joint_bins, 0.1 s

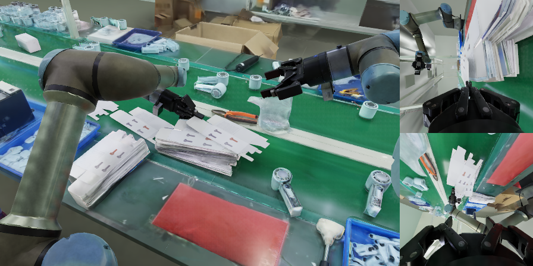R joints 99 -67 85 -111 -29 -90, 578 160 332, -12 87 -48, -98 -17 -7, 88. L joints 108 -31 58 -54 -157 68, 667 400 87, -5 -98 -19, 4 18 -98, 1. Camera -116 9 729, 69 34 -64, 45 -89 0

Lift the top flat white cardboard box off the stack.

128 128 128 128 128 128 255 128 128 128 128 128 128 1
